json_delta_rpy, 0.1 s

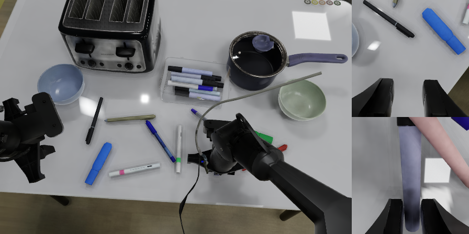R 275 -116 29, -1 0 -100, -5 -100 0, 15. L 284 265 184, 31 -3 -95, -87 -40 -27, 26. Camera 111 -14 692, 42 1 -91, 3 -100 0

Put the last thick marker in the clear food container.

{"right": {"position": {"x": -5.3, "y": 0.7, "z": 13.5}, "grip": 0.00}, "left": {"grip": 0.30}}
